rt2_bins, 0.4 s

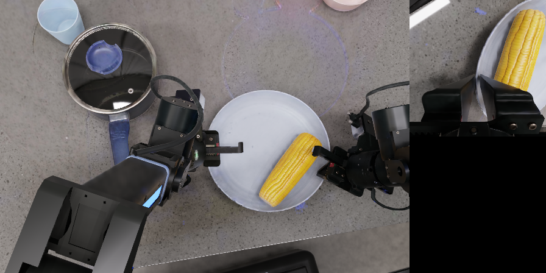R 214 -194 50, 16 41 -90, 56 71 42, 7. L 318 -10 49, 19 -42 -89, 29 89 -36, 10. Camera 174 36 852, 20 -5 -98, -25 -97 0

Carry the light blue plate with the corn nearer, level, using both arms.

0 128 128 117 128 128 128 255 128 128 117 128 128 128 255
